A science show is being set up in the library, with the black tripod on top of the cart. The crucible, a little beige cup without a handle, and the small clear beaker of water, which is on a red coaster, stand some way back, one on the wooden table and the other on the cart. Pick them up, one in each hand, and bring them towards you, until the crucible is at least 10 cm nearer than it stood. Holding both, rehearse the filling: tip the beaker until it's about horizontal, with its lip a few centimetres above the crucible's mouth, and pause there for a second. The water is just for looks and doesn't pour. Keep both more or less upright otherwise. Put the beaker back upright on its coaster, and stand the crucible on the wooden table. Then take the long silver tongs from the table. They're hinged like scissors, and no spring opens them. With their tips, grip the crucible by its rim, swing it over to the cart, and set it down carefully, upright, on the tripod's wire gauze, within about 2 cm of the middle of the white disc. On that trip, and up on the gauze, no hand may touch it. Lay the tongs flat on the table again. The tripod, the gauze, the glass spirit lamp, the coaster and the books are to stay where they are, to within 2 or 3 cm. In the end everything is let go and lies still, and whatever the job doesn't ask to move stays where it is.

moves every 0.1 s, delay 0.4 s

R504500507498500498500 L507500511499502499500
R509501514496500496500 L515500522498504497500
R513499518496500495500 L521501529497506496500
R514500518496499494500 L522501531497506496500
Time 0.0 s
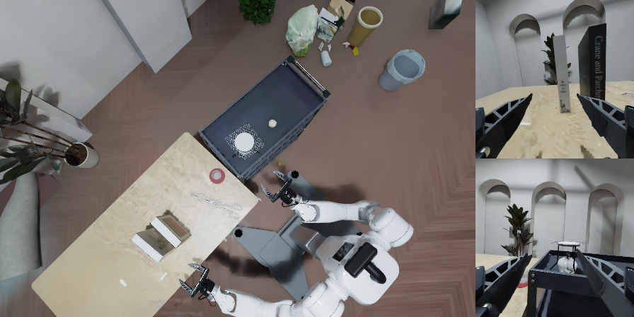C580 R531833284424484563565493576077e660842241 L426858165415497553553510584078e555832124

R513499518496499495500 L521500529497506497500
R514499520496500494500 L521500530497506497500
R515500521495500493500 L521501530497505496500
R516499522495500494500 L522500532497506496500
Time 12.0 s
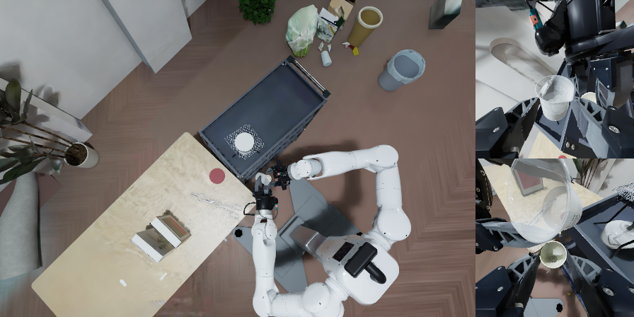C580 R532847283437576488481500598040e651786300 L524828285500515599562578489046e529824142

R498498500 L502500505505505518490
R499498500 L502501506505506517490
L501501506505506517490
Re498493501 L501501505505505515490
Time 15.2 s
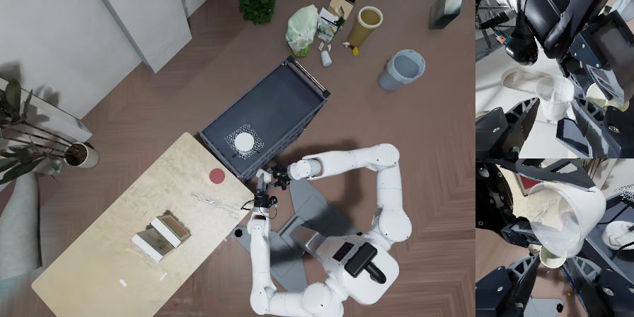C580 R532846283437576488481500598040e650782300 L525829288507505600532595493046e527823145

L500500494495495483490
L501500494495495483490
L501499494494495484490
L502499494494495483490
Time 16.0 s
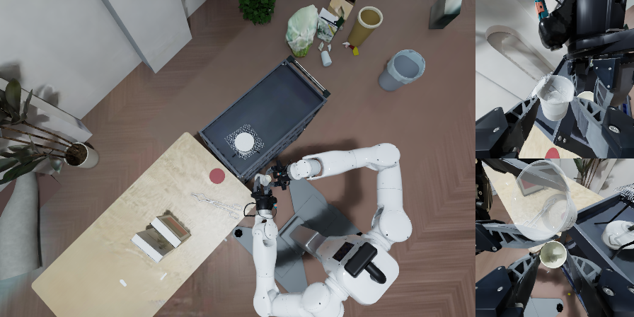C580 R532846283437576488481500598040e650781301 L523831283497522597574566488046e531825142

L502497495495495484490
L502498495495495484490
Re498494501 L502497495495494483490
Re498494501 L503497495495495483490
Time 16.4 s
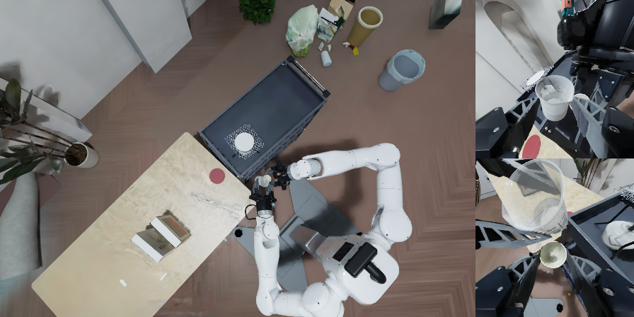C580 R532846283437576488481500598040e650780301 L523831281495532595589544490046e534828143

L497498493495494484490
L491501490495494484490
L481505487498495489490
L472510485499496495490
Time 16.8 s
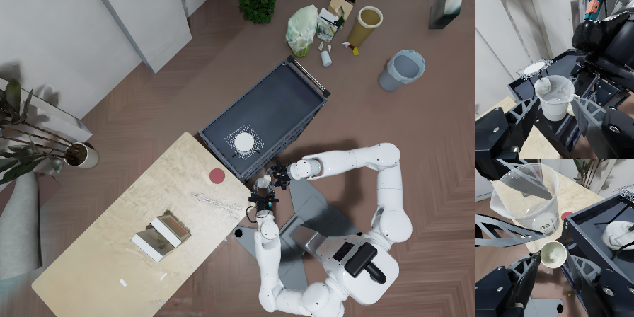C580 R532846283437576487481500598040e650779301 L524832279496541591598520495046e537831146

L468515484498496497490e490490482
L480509490499497498490e490491487
L478510490
L473512489500498500490
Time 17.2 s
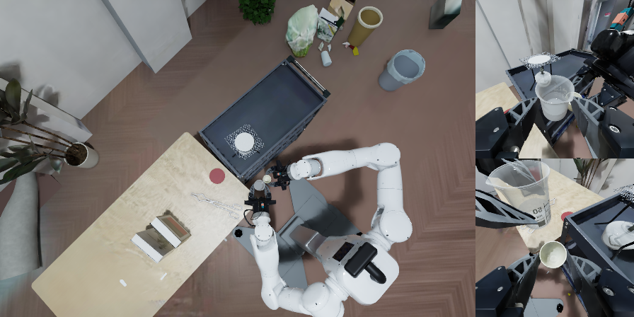C580 R532846283437576488481500598040e650779301 L519832275497546589600502502046e539833147

L465516486499496500490
L480510491
L479512497
L473515501499499500490e489492502
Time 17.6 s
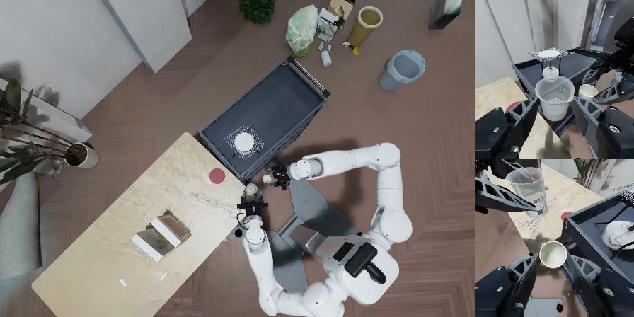C580 R532846283437576488481500598040e650779301 L509836271495546589600500505046e537830142

L466519500498497500490
L480511500
L483513505500498500490
L478516512
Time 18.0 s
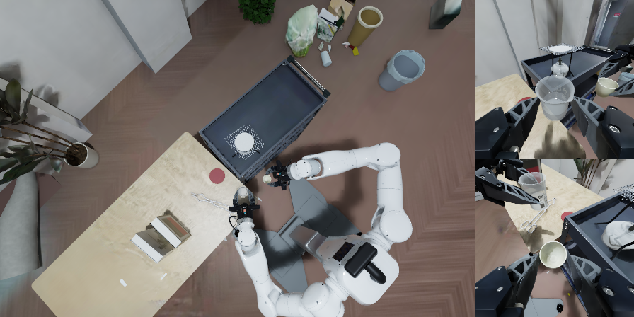C580 R532846283437576488481500598040e650779301 L499842268493546588600499508046e535828141

L474520515499498499490
L484511509
R493502496500503500490e491499500 L487510512500499500490
R486504492500506500490e484502500 L482515519501499500490
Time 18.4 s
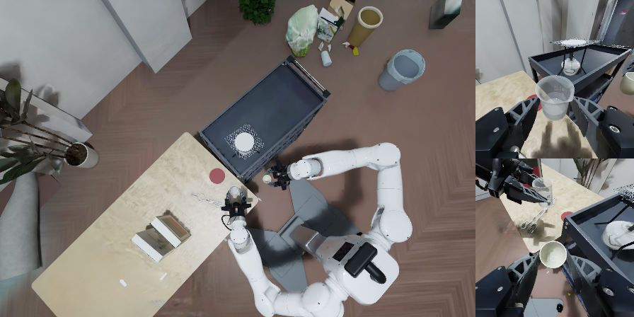C580 R532846283437576488481500598040e650779301 L489847270490547588599500511046e532827144

R484505488500506500490 L479519522500498499490
R490504491500504500490 L488512514
R485505489500506500490 L488511515
R478506487500510500490 L482515519500499500490
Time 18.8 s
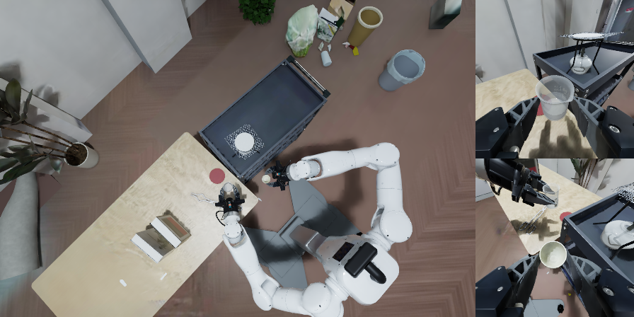C580 R530847282436576490484500599040e648779301 L480853275488547587599500514046e529826151

R473507480499510500490 L479518522500498499490
R483504486499506500490 L489511515
R482507486500507500490 L491515512500499500490
R476511488500512500490 L487523515
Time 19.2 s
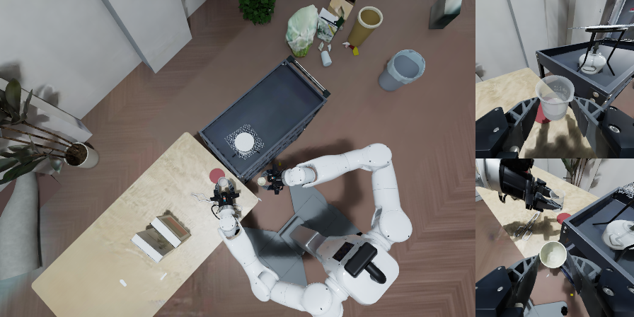C580 R524849279436576498495499600040e641782300 L473859282486547587599500516046e527825161

R473512479499511500490 L487529516499499499490
R473516482499511500490 L493526510
R473521484499511500490 L499524504
R475525485500512500490e468526475 L501525500
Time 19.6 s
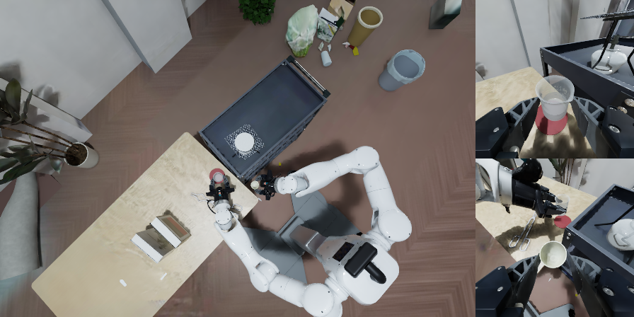C580 R515851274436576507510499600040e630787298 L467866289484546587598500518046e526822172

R480528489500510500490e474526475 L501519500
R484532491499508500490 L501514500
R487531497500508500490 L501510501
R491523497500505499490 L501507500
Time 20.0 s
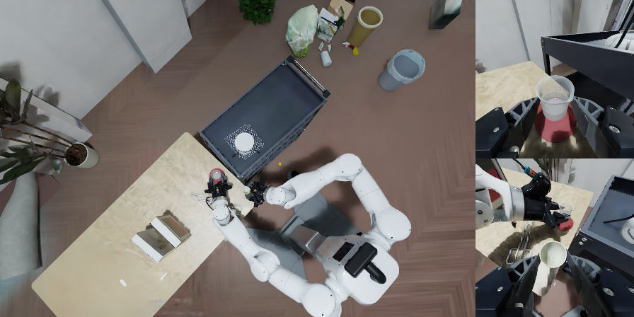C580 R505859269438576518527499596040e616794290 L464876292483547587598500519046e527818183

R496520497 L501503500
R498519499 L501502500
R501520499 L502502500
R500515499 L502502499
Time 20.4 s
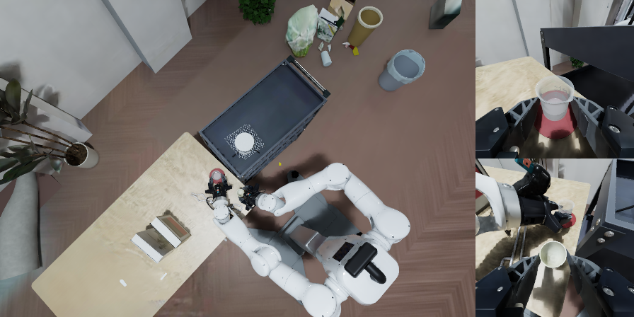C580 R498870266441576526539499592040e607802282 L464882292483547587598500519046e527815188

R500512500 L501502499
R500508499 L500502498
R500507499 L500502499
R500507499
